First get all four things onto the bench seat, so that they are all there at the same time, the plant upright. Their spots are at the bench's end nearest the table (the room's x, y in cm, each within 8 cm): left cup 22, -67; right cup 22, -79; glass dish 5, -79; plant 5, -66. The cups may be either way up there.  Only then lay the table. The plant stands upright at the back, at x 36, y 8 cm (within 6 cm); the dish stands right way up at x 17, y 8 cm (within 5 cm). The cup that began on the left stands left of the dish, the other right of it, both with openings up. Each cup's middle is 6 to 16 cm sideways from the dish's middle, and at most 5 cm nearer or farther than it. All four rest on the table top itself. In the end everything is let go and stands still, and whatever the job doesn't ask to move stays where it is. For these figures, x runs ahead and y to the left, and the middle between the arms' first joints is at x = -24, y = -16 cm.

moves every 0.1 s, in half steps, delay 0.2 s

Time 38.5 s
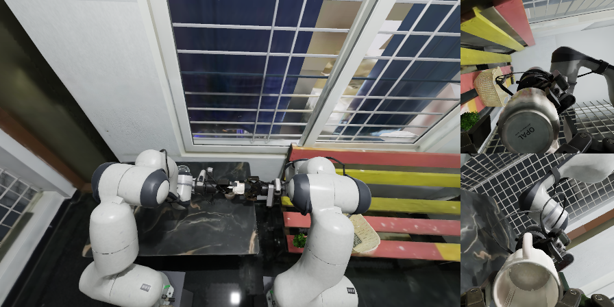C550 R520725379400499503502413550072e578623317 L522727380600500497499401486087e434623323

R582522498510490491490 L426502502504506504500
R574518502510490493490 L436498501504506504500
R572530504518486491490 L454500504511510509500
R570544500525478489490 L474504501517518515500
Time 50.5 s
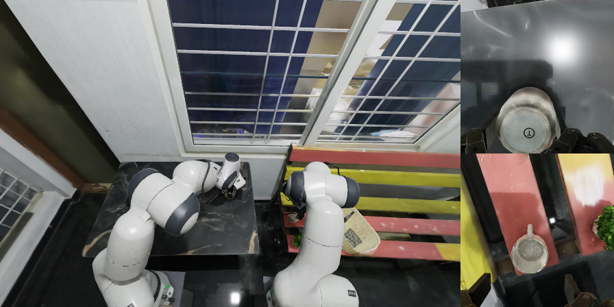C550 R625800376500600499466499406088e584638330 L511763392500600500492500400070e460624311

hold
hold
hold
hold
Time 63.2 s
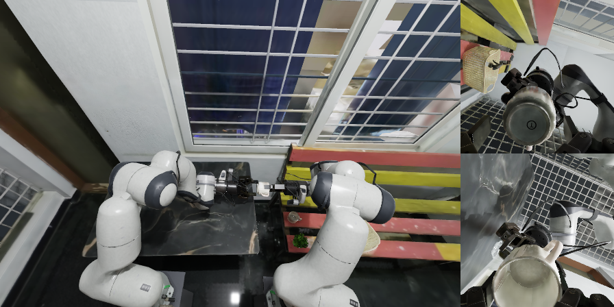C550 R556726379400503502497408461070e597626317 L547728380600502498502405531087e439626326

R574552496507490478490 L393474482505508516500
R570560496509490474490 L393472476505508520500
R550552499507492478490 L419474476505508516500
R550554499507492474490 L417478476505508518500
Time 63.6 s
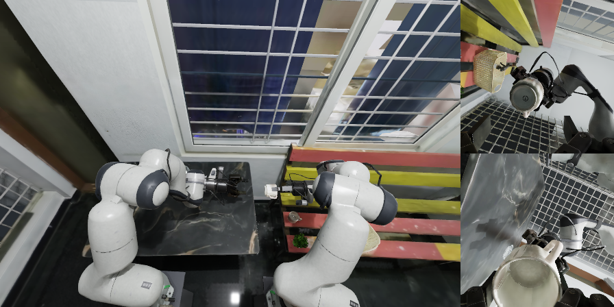C550 R566731379401511499491410458070e599628317 L534726381600507498507405530087e435622322

R554556499506490472490 L413484475505508520500
R564562497508490468490 L401488477505508524500
R552550499507492474490 L417490482503506522500
R554550499507492474490 L413490483505506522500
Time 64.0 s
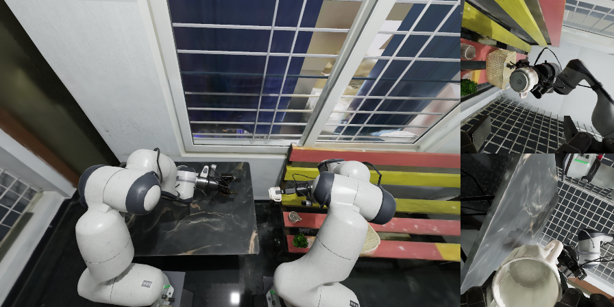C550 R573738378403522496482413454070e600629319 L523723379599514495515405528087e431616315

R556554499506490470490 L409492481505506524500
R562560499508488466490 L399492479505506528500
R550548499506490472490 L417492484505504522500
R550546499506490472490 L413490485505504522500
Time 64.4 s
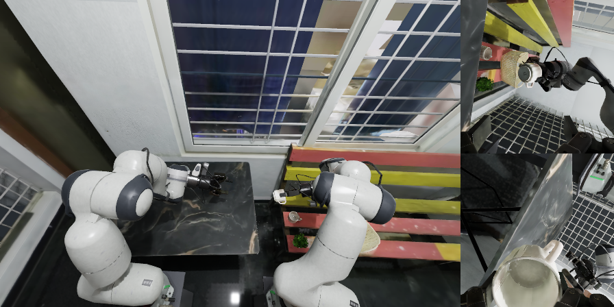C550 R581745378406534493474418449070e600630319 L511723377597524494525407526087e428611309

R556548499508490470490 L411492481505506524500
R564552499508488466490 L399494481505508528500
R554542499506490472490 L415492485505506522500
R554540499506490472490 L413490487505504522500
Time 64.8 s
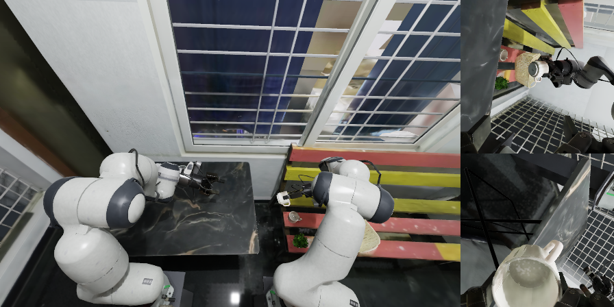C550 R589752378412546491466424445070e600631320 L499722376594534493534409524087e426608302

R558544499506490470490 L409492483505506524500
R566550498508490468490 L399494481505506528500
R554540497507492474490 L415492487505504522500
R556540497506490472490 L413490487505504522500
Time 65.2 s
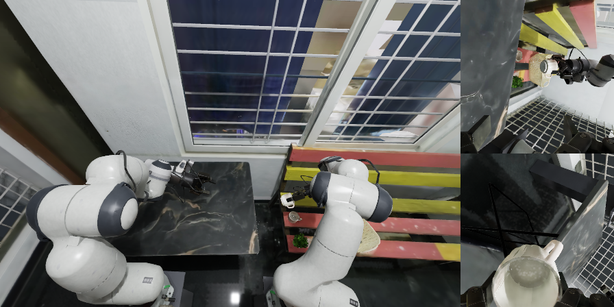C550 R597758377420559489459432439070e599631320 L486721374589544492545413521087e424605295

R562542497506490470490 L409492485505506524500
R568546498508488466490 L399494483505506528500
R556536499506490472490 L415494487505504522500
R556536497506490472490 L413492487505504524500
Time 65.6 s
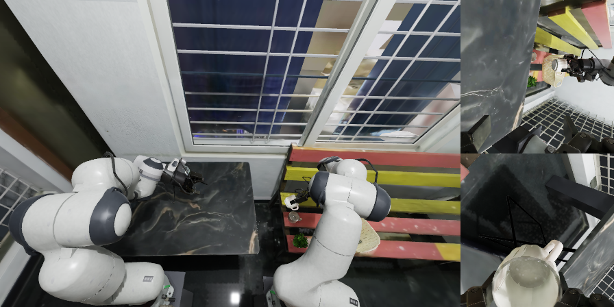C550 R604764377427567489454439436070e598631321 L475720373585552491553417519087e422603290

R560538495508490470490 L409494485505506524500
R568544494508490466490 L397494483505506528500
R556534491506492472490 L415492487505504522500
R553534487506492472490 L411490487505504522500
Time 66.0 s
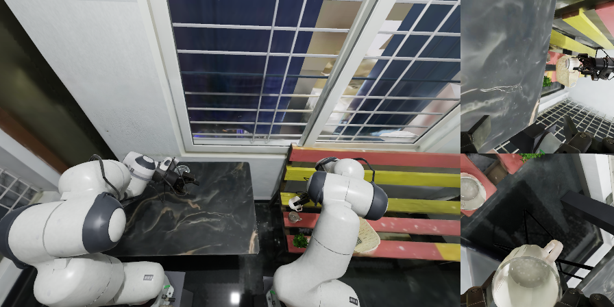C550 R613770378438577489449449430070e597632322 L462720372578562491562423516087e421602284

R557536487506490470490 L407492485505504524500
R567542486508490466490 L397492483505506528500
R553532487506492472490 L415492487503504522500
R555534485506490470490 L411492489505504524500
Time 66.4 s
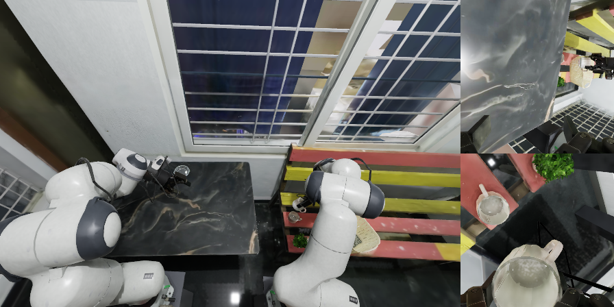C550 R620775378447584490447457427070e596633323 L452719371573568491569429514087e420601281

R559538485506490468490 L407492487505504524500
R567542486508490466490e486502507 L395492486505506528500
R555532485506492472490e488500505 L413492489503504522500
R555536485506490472490 L411490489503504522500
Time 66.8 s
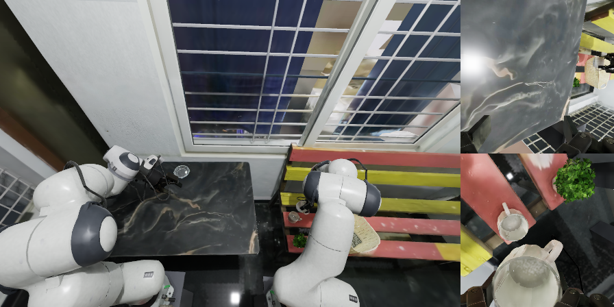C550 R629783378460591492445469422070e595634325 L438719369564576492577437511087e420601276

R559540489506490470490 L405490489503504524500
R566548490508490466490 L393490490505506528500
R550538491506492472490 L411488493505504524500
R548546491507492474490 L408484495505504524500
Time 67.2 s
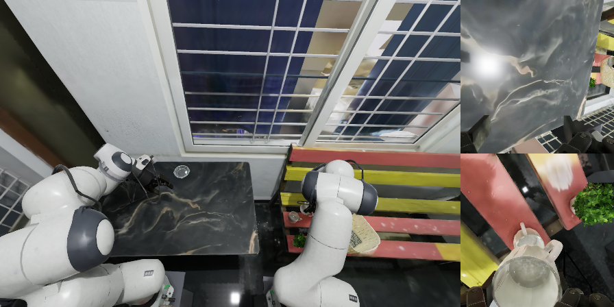C550 R636788377471595493445477419070e595637326 L428718367558581492582443509087e419601274

R550552493509492474490 L403484493503506524500
R558560497510492469490 L391486492503506528500
R546548496509494475490 L410486495503504522500
R540556496509496479490 L408486495503504524500
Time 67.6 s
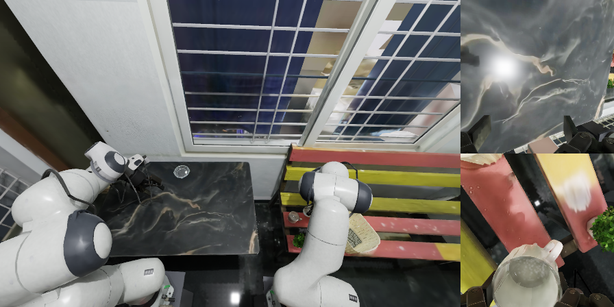C550 R644798376485599495448488415070e595642330 L414717366548588493588453507087e419600271

R538560500509498481490 L401486493503506524500
R542570506509498481490 L389486492505506528500
R540556508509500485490 L407486493503506522500
R537560510507500490490 L405484491505506524500
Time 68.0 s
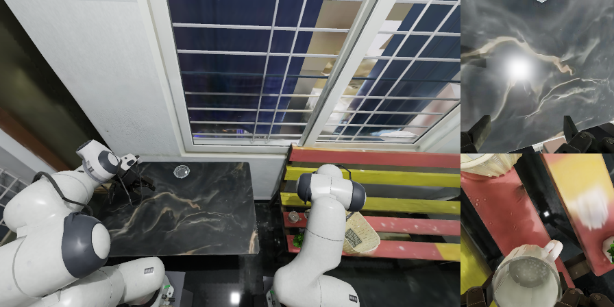C550 R647806374493600496450493414070e596648333 L404717365540592494592460505087e419600269

R531564512508500492490 L401484491503508524500
R529570514508502492490 L389484490505508528500
R527556515506502492490 L407484493503508522500
R525544513506502494490 L405484491503508522500
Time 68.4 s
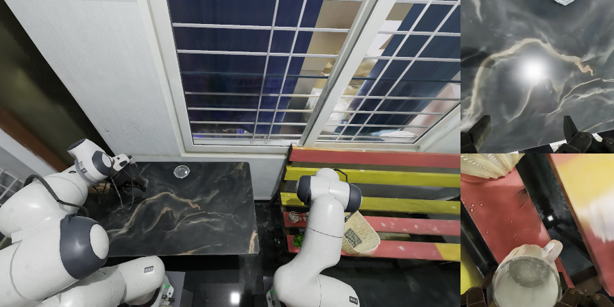C550 R649817374496600498451496413070e598656335 L392716364530595496595470504087e419600268

R523532513506502494490 L399482491503510524500
R521524515506502494490 L387482490505512526500
R521514513506502494490 L407484491505510522500
R521504511506502494490 L411484491503512520500
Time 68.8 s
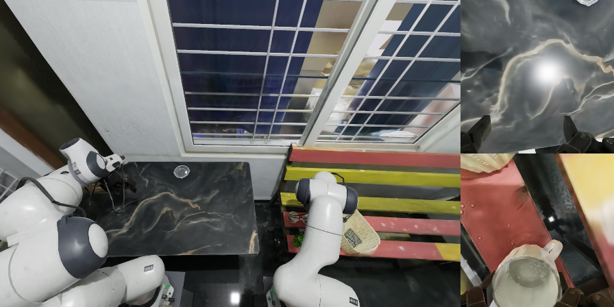C550 R650826374497600498451496413070e600663337 L380715363520598497598480503087e419600267

R519500509506502494490 L417484490503512520500
R518500505506502496490 L419484490503512520500
R518500505504502496490 L425484490501510518500
R516500505504504496490 L433484492501510516500
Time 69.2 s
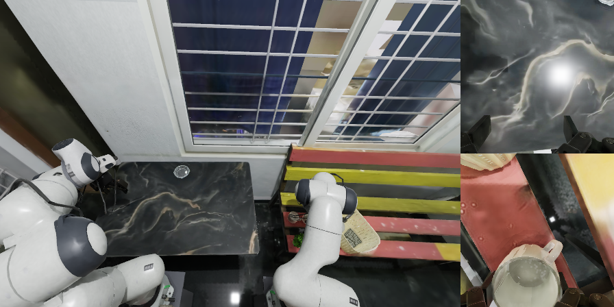C550 R650827375497600498451497413070e601665337 L370714362512599499599488502087e419600267

R514500503504502496490 L444486493501510512500
R510500501 L450486495501510512500
R506500502 L454488492501510510500
R504498500 L454488492499510510500
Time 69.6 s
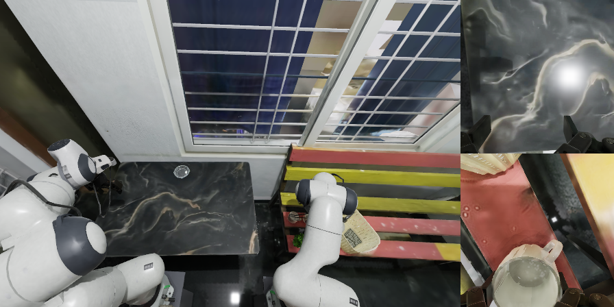C550 R652827375498600500451499413070e601665337 L364713362507600500600493501087e419600267

L454488492499510510500
L454488492499510512500
L456488494499510510500
L462490496498510508500
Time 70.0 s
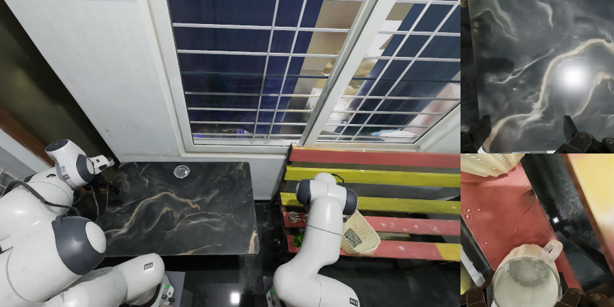C550 R652827375499600500451500413070e601666337 L361713361504600500600496501087e419600266

L468490496498510506500
L470490496498510506500
L472492496498510506500
L472492496498510506500
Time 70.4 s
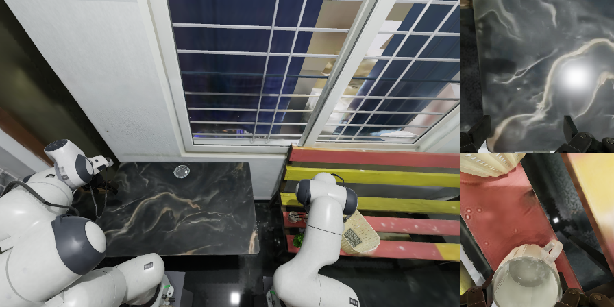C550 R652827375499600500450500413070e601666337 L359713361503600501600497500087e419600266

L472492496498508506500
L476492497498506504500
L484494499
L492498500
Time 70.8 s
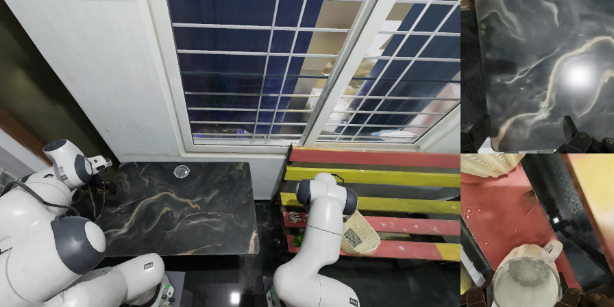C550 R652827375499600500450500413070e602666337 L356712361501600501600499498087e419600266

hold
L502504500
L502504500
L502504500
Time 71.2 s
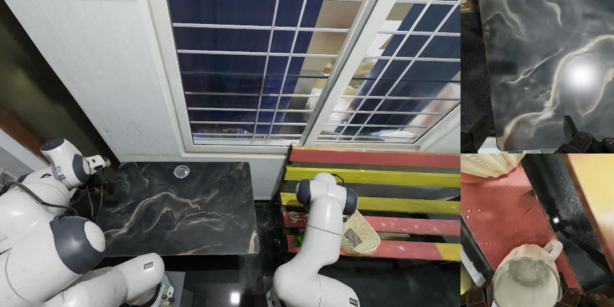C550 R652827375499600500450500413070e602666337 L355711361500600501600500497087e419600266

L502504500
hold
hold
hold
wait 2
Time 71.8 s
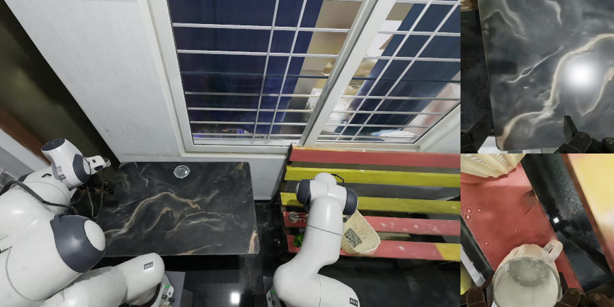C550 R652827375499600500450500413070e602666337 L355712360500600500600500497087e418600267

hold
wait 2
R500498500500500500518
R500498500500500500518
R500498500500500500518
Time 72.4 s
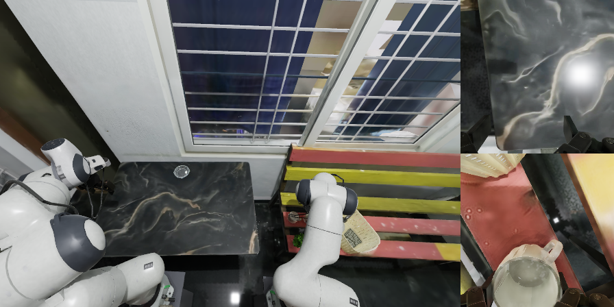C550 R652827375499600500450500413070e602666337 L355712361500600500600500497087e418600267

R500498500500500500512
hold
hold
hold
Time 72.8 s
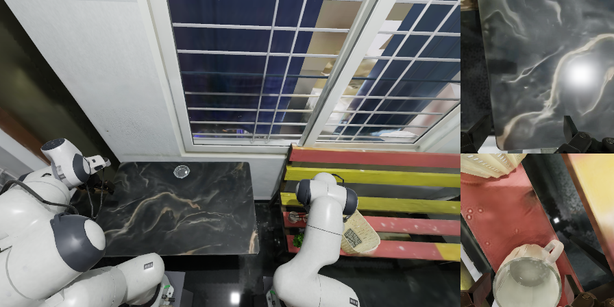C550 R653827376499600501450500413088e601665337 L355712361500600500600500497087e418600267

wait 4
R498484498
R498468498
R494428498
R488392497
R464366498500494502500
R440352499500488502500
R406360501502482504500
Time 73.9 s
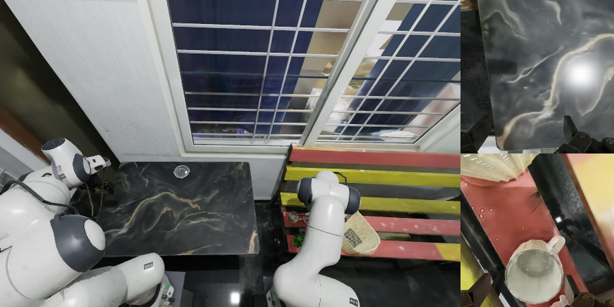C550 R653819377500600503450502413088e600659335 L355712361500600500600500496087e418600267

R384374502504478504500
R382402498504476502500
R390424498504478502500
R404440501504480500500
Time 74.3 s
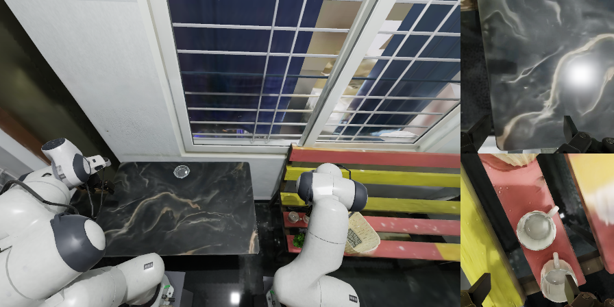C550 R639797381497600507458505409088e592640329 L355712361500600500600500496087e418600267

R436460499502486500500
R440464503504486498500
R436464507506484498500
R425460514508482500500
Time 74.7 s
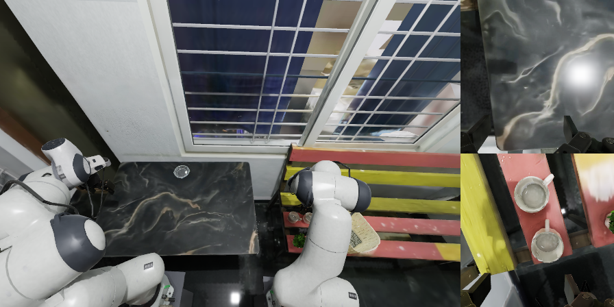C550 R627790382495599509466507406088e587632325 L355712361500600500600500497087e418600267

R437466511506488500500
R433464514506488500460
R431462514506486500460
R421460516508484500460
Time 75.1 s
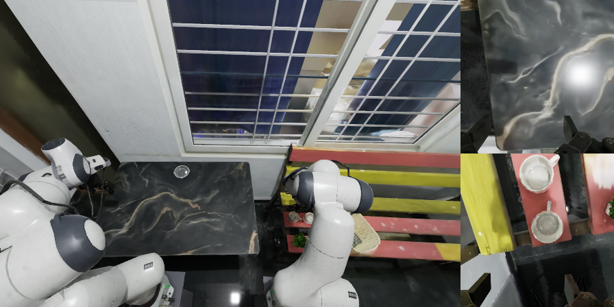C550 R616785384494599512474510404086e584627321 L355712361500600500600500497087e418600267

R435468514508488500460
R431466514508488500474
R429466514508486500481
R419464518508484500500
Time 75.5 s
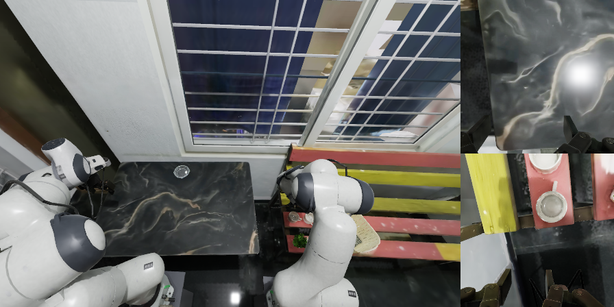C550 R605781386492599515481513403029e581623318 L355712361500600500600500497087e418600267

R435470516506488500500
R431468516508488500500
R427468516508488502500
R417466518510484501500
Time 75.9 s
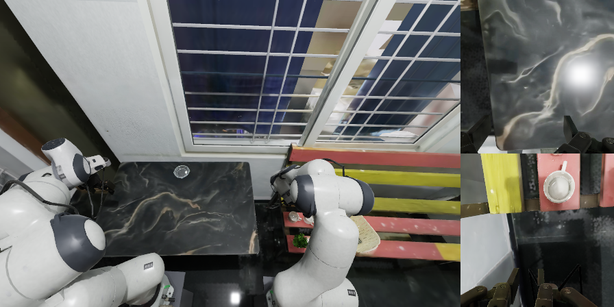C550 R595777388490598517488516402026e578620315 L355712361500600500600500497087e418600267

R433472516506488500500
R431470516508488500500
R427470518508488500500
R415468521508486502500
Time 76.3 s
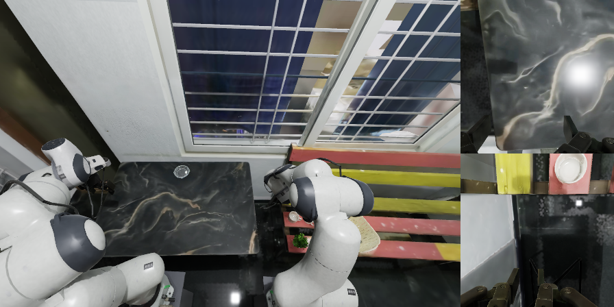C550 R585773390488597520496520402026e576618312 L355712361500600500600500497087e418600267

R431474516506488502500
R429472516508488502500
R427470518508486502500
R415468521510484501500
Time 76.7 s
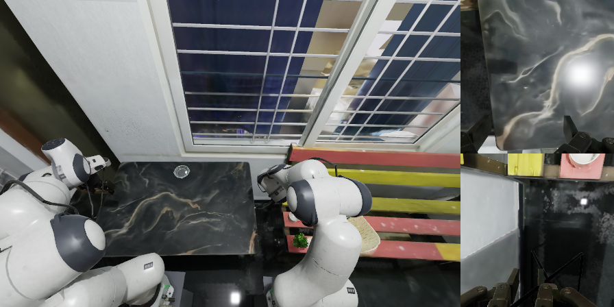C550 R574769393485596523503523403026e573617310 L355712361500600500600500497087e418600267

R431474516508488502500
R427474518508488502500
R423474520508488502500
R413472523508486502500
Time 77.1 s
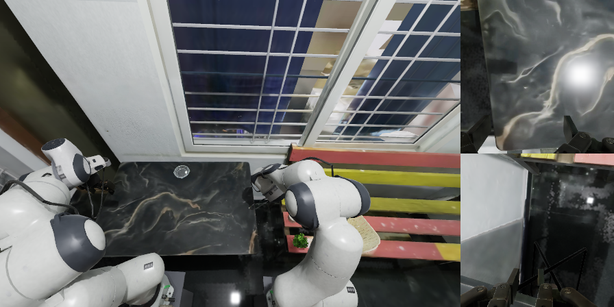C550 R563765395483595525510527404026e571615308 L355712361500600500600500497087e418600267

R427476522506488502500
R421478526508488502500
R418482530508486502500
R406482535510484503500
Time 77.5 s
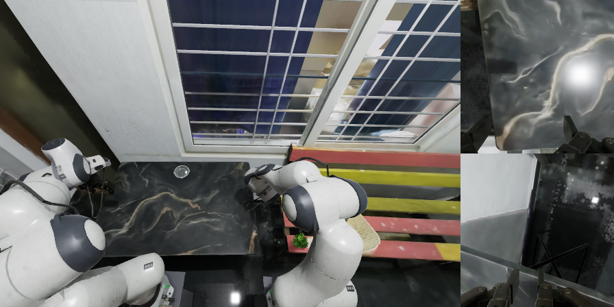C550 R552762396480594527518530406026e568614307 L355712361500600500600500497087e418600267

R424488534508488504500
R420492536508488504500
R416498539508488504500
R402500541510486503500
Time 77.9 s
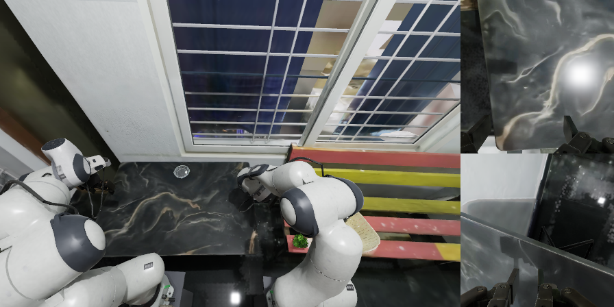C550 R541759397477593529525534409026e566614306 L355712361500600500600500497087e418600267

R416506539508490504500
R412510541508488504500
R408514541508486504500
R400512545508484504500
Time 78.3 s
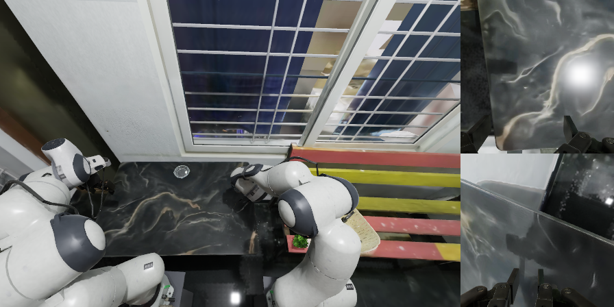C550 R529757399474591531533539414026e564615307 L355712361500600500600500497087e418600267

R416514543506490504500
R412514543506490504500
R406512543508488504500
R396512544510484505500
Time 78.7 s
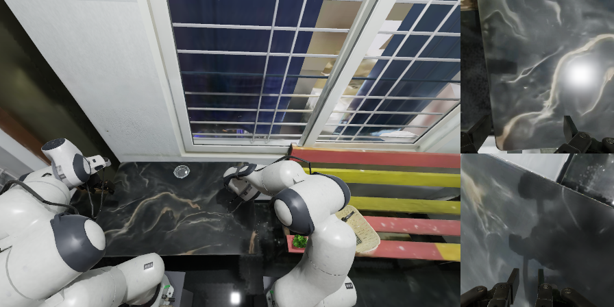C550 R519756402471590532538542417026e562617309 L355712361500600500600500497087e418600267

R414512541508486504500
R412514541508486504500
R408514543508486504500
R396512546508484504500
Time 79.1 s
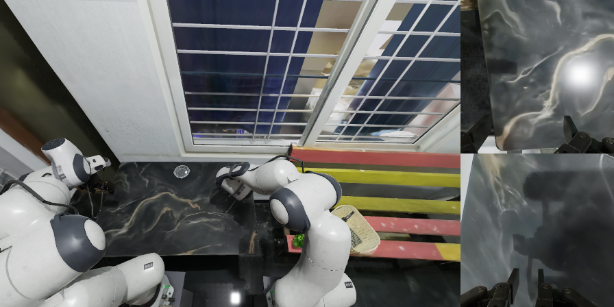C550 R506756404467588533545546423026e559620312 L355712361500600500600500497087e418600267

R412514541506488504500
R408516541508486504500
R406516541508486504500
R396516544510484503500
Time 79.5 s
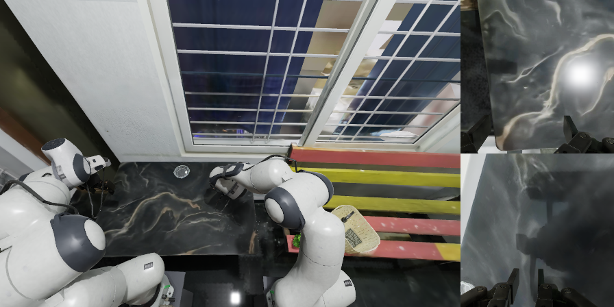C550 R496755407463587533549549428026e556622314 L355712361500600500600500497087e418600267

R414516541508488502500
R408516541508486502500
R406516541508484502500
R398516544510484503500
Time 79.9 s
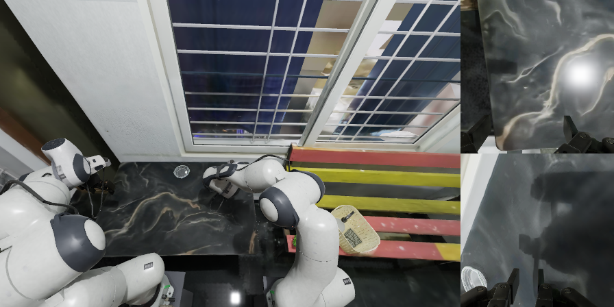C550 R484754409459585534554552434026e553626317 L355712361500600500600500497087e418600267

R416518539506488504500
R414520541506486502500
R408520541508484502500
R398518542508482502500
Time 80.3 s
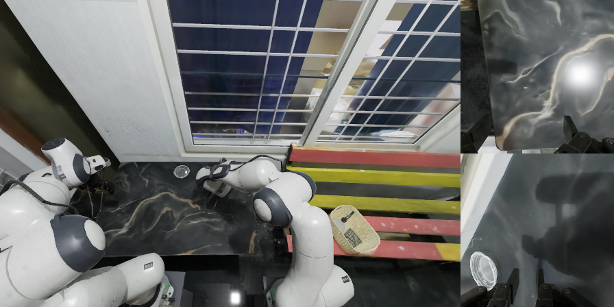C550 R471754412455583534559556442026e548630319 L355712361500600500600500497087e418600267

R414520537506486502500
R416522535504486502500
R424522534504488502500
R428520532504488502500
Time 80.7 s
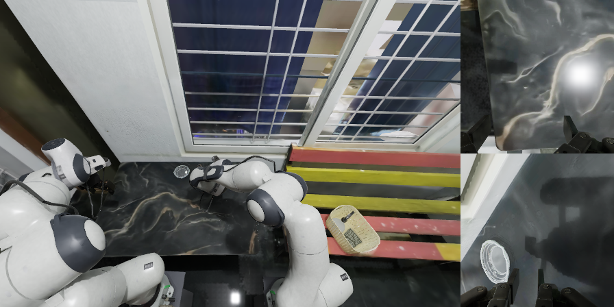C550 R461753415453581534562558448026e544634320 L355712361500600500600500497087e418600267

R435520529504490502500
R443520527502490500500
R453522525502492500500
R459520522500492500500
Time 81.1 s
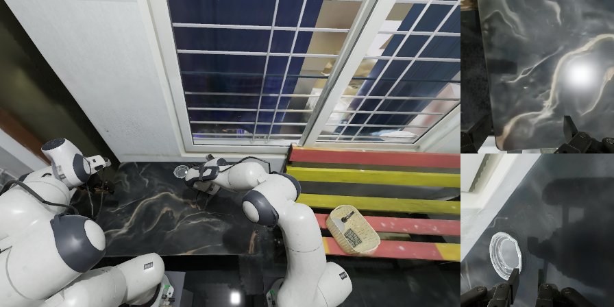C550 R453753417450579534564561453026e541638322 L356712361500600500600500497087e418600267

R463520520500494500500
R465520520500494498500
R465520520500494498500
R465522518500494498500
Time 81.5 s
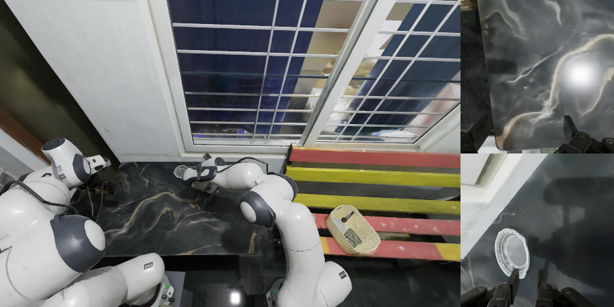C550 R448752418448579533565562456026e539640322 L356712361500600500600500497087e418600267

R467522516
R473524513
R479524513
R483524513
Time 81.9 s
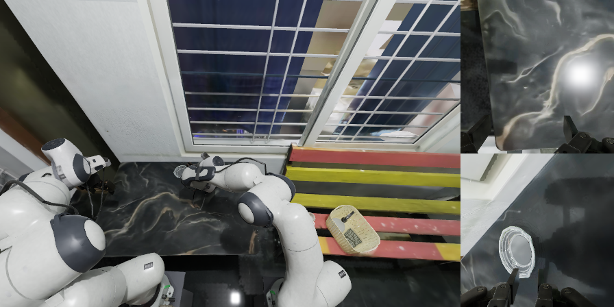C550 R446752419448579533566562458026e538641322 L356712361500600500600500497087e418600267

R485522513
R487518513
R489512511
R492504506
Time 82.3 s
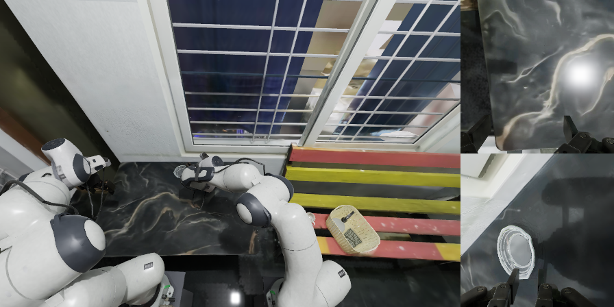C550 R444754420448579532568561458026e537643323 L356712361500600500600500497087e418600267

R496498502
R502494500
R504494498
R504496498
